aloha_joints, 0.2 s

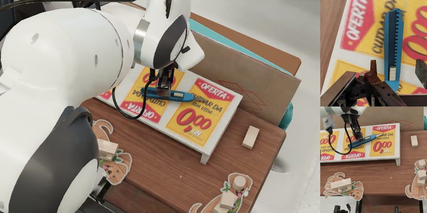R joints -4 28 9 -105 -8 133 74, 644 53 138, 0 0 -100, 91 41 0, 55. Camera 173 -236 962, 43 28 -86, 55 -83 0
[-0.062, 0.492, 0.159, -1.836, -0.132, 2.325, 1.292, 0.62]

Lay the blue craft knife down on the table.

[-0.066, 0.530, 0.153, -1.831, -0.139, 2.359, 1.276, 0.63]
